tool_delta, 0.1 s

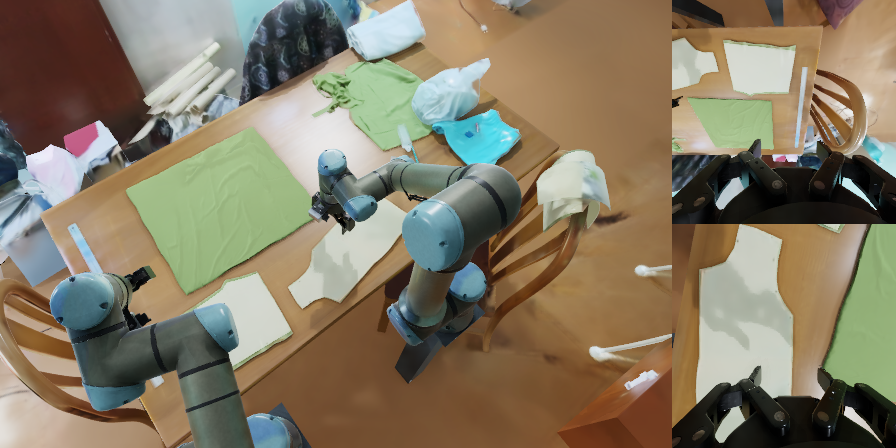R -10 1225 718, -1 100 0, -78 -1 62, 87. L -435 857 343, -29 87 39, -80 1 -60, 88. Camera 1276, 0 86 50, 100 0 0

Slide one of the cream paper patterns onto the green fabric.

R503499504501500501500
